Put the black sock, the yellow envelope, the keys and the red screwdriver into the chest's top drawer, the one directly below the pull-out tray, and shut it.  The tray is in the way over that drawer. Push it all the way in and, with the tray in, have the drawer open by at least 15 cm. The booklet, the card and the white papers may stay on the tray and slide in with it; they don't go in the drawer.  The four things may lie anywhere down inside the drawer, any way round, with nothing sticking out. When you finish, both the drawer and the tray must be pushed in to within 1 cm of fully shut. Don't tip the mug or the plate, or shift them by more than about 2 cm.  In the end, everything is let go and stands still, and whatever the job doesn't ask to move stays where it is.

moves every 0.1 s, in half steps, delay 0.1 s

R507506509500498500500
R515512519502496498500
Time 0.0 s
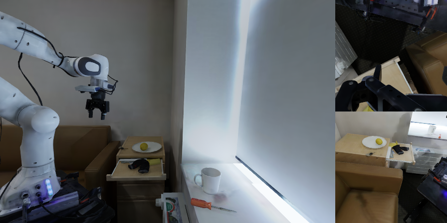C508 R402548478492599492409496541089e341465385

R537530547504490499500
R559546573509484497500
R583566599509476497500
R600580618509472497500
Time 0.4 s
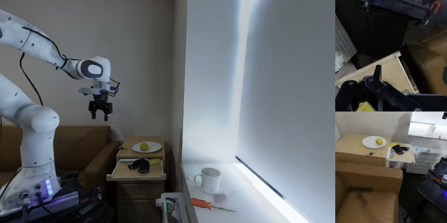C508 R406552484494600495407496537089e344462390

R610586632509470497500
R617588639509468495500
R620588642509468495500
R620588644509468495500
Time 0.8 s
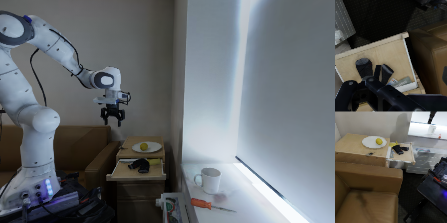C508 R422565503497600502403497522089e359455410

R620588646509468495500
R619588649511470496500
R616586645511470496500
R611584640511472496500
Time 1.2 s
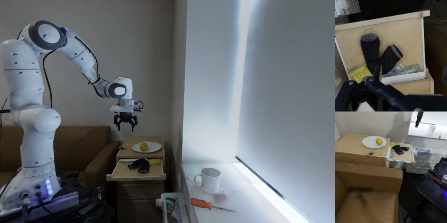C508 R435576518499600506400498509089e372455430

R597572622509476497500
R586560605509478497500
R568540580509484497500
R555526562507488497500
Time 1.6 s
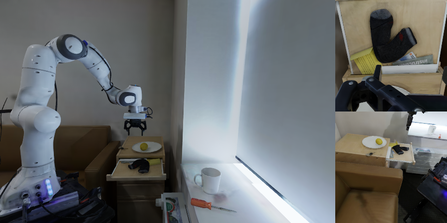C508 R448588535499600509400499497089e383461449

R536510540507492497500
R523500530507496497500
R515496521506498499500
R512494516
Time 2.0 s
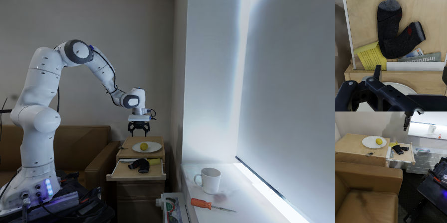C508 R451590538499600510400500494089e386464454

R510494514
R510496514
R510496514
R508496513
R508496513
R508496513
R508496513
R508496513
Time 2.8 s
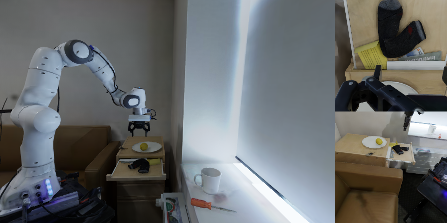C508 R451589539499599510400499494089e386464454

R508498511
R507500509
R505502505
hold
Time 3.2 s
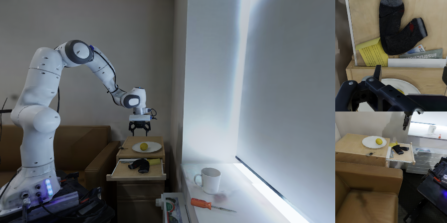C508 R452589540499599512400500494089e387464454

hold
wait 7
R502512498
R505524495498500500500
R510558489494500499500
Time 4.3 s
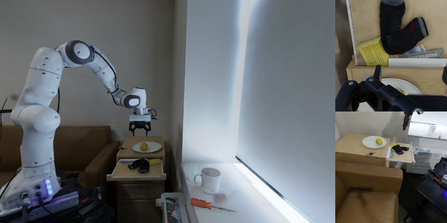C508 R453590540499599512400500494089e388465456

R517588485492500499500
R522614479490498498500
R526628478490498498500
R530632481488498498500
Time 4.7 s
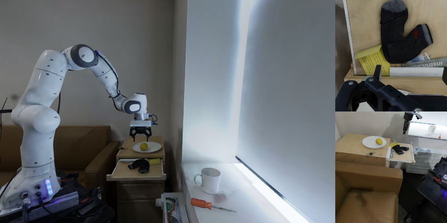C508 R455604537499600508400500494089e392470461

R531630483490500498500
R531626487490498498500
R533622487490498498500
R528606492492498499500
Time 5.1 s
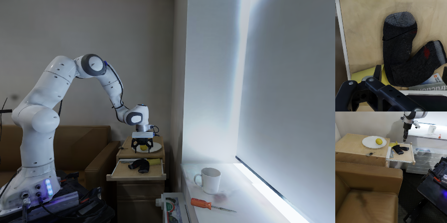C508 R458623533500600503400500494089e398479469

R525590496492498499500
R518570501
R514556502
R512546504
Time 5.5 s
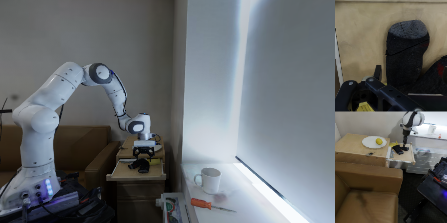C508 R460635532499600500400499494089e402487474

R510544504
R508544503
R506544503
R506540503
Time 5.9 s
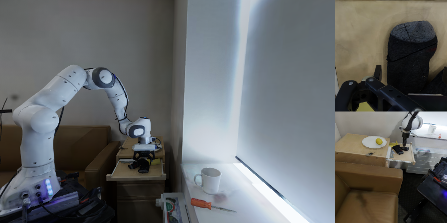C508 R461641532499600500400499494089e404491476

R506536503
R506524503
R506512503
R506504503
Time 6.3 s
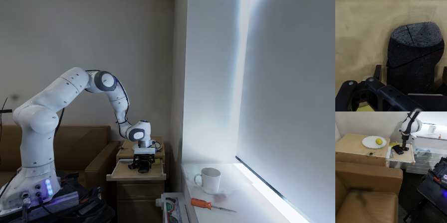C508 R461647532500600500400500494089e406495478

R504498503
R504498503
hold
hold
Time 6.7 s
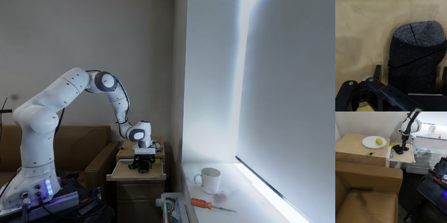C508 R461646532500600500400500494089e406496478

hold
R500500498498500500460
R500500498498500500460
R500500498498500500460
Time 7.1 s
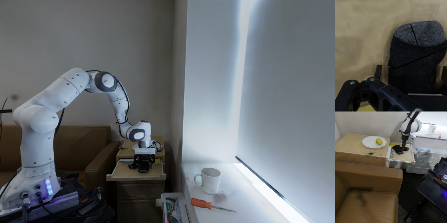C508 R461646532500600500400500494076e406496478

R500500498498500500460
R500500498498500500460
R497498493498500500460
R497498493498500500460
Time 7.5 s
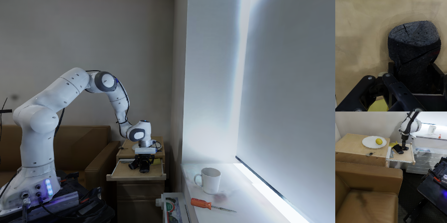C508 R461646533500600500400500494057e406495478

R497498493498500500460
R497498493
R497498493
R497482493
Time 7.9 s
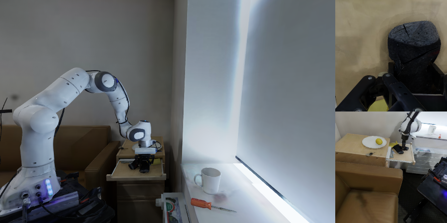C508 R461646533500600500400500494057e406495478

R497468493
R497444493
R497420493
R492416489
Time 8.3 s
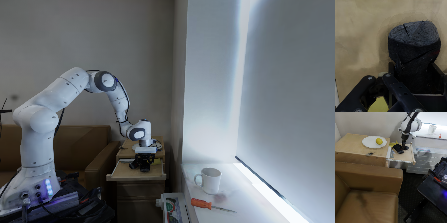C508 R463643534501600501400501493056e406494477

R487422482
R483444479
R482464477493500503490
R484478477493500503490
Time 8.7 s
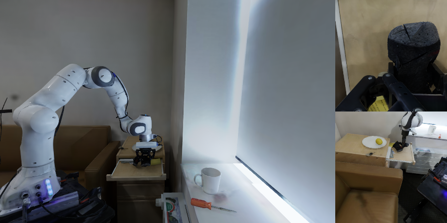C508 R463635535501600502400501493056e404489475

R485484479494502501490
R487484482
R487484482
R488484484
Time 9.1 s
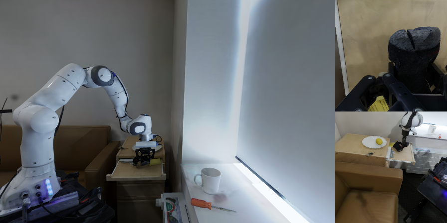C508 R462635534501600501400501492056e404489475

R488482484
R488482484
R488482484
R488482484
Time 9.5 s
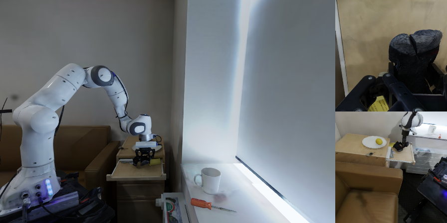C508 R462636534501600501400501492056e403489475

R488482484
R490482484
R490482486
R491486490
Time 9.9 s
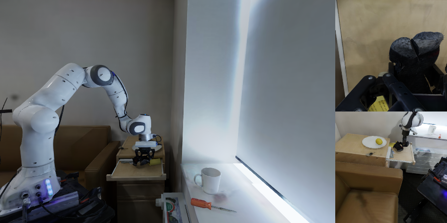C508 R462635533501600501400501493056e403488475

R493490493
R493494493
R495496493
R495496495
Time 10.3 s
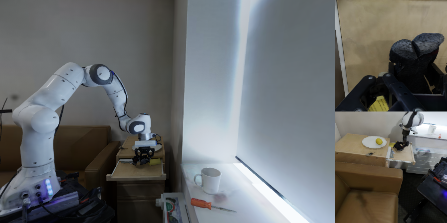C508 R461634533501600500400501493056e402487474

R497494495
R497494495
R497494495
R497494495
R497494495
R496496497
R496496497
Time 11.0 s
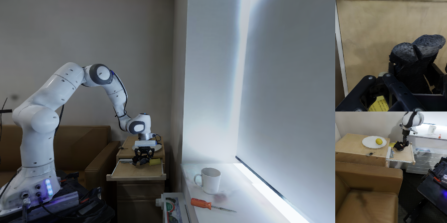C508 R461633532501600500400501493056e402487474

hold
hold
R498488498
R500476500
R489446502
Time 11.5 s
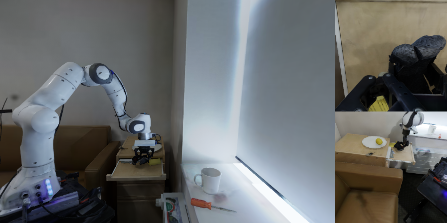C508 R461632532501600499400501494056e401485473

R481420503
R448418510
R419426513
R379454519
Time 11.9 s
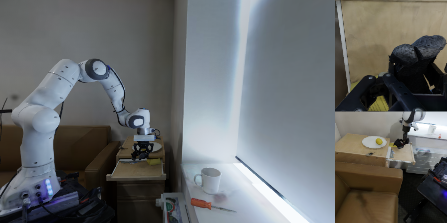C508 R457622534501600499400501494056e396480471

R354478523
R342494525
R342502526
R347502531
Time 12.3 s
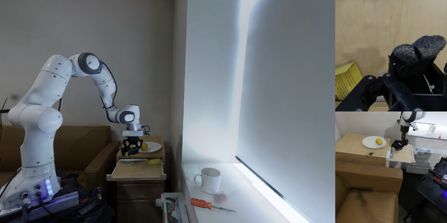C508 R434619538499600497400499493056e387474469

R348502534507500497490
R350500536507500497490
R352500538507500497490
R352498538507500497490
